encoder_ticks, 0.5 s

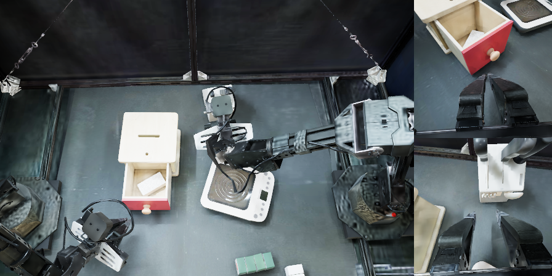R joints -10 19 20 -65 54 115, 222 -61 83, 76 12 -64, 16 -99 1, 32. L joints -47 7 50 -116 -68 35, -42 181 70, 65 -52 -55, -62 -79 2, 0. Camera -265 -12 972, 45 -2 -89, -4 -100 0
1938,2265,2280,1313,2658,3353,32,1518,2132,2614,730,1280,2447,0

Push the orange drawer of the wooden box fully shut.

1935,2267,2272,1313,2662,3354,32,1560,2169,2571,705,1285,2474,0
